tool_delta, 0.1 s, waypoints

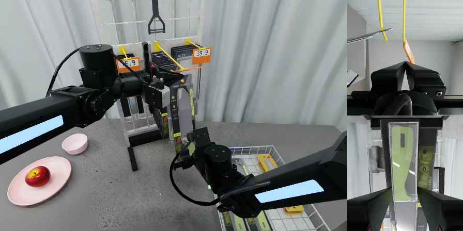R 48 440 417, -33 23 91, -94 0 -34, 41. L 12 193 417, 93 2 36, 1 -100 2, 0. Camera 709, -1 60 80, 100 1 0

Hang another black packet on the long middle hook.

R499501511498499499459 L500500500
